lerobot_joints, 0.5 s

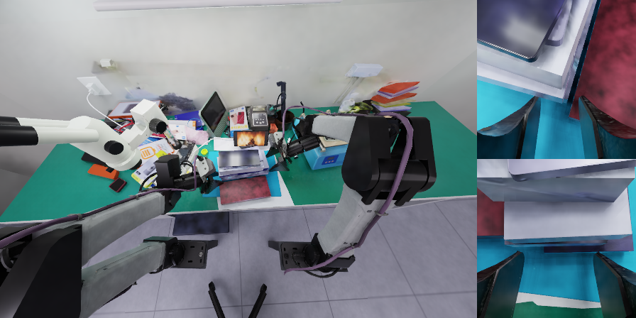R joints -2 120 80 -66 -57 -109, 336 -118 43, -13 84 -52, 99 14 -2, 67. L joints -1 79 18 19 55 37, 261 98 48, 41 -83 -38, -90 -44 -2, 38. Camera 56 2 562, 50 3 -87, 1 -100 -3
{"right_j1.pos": -1.9, "right_j2.pos": 120.3, "right_j3.pos": 79.5, "right_j4.pos": -66.0, "right_j5.pos": -56.9, "right_j6.pos": -108.5, "right_grip.pos": 77, "left_j1.pos": -1.0, "left_j2.pos": 78.6, "left_j3.pos": 18.3, "left_j4.pos": 18.6, "left_j5.pos": 55.2, "left_j6.pos": 37.1, "left_grip.pos": 43}

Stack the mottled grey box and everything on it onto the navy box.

{"right_j1.pos": -1.2, "right_j2.pos": 119.4, "right_j3.pos": 79.2, "right_j4.pos": -65.6, "right_j5.pos": -56.4, "right_j6.pos": -108.6, "right_grip.pos": 76, "left_j1.pos": -0.7, "left_j2.pos": 79.1, "left_j3.pos": 19.9, "left_j4.pos": 13.7, "left_j5.pos": 55.4, "left_j6.pos": 38.6, "left_grip.pos": 43}
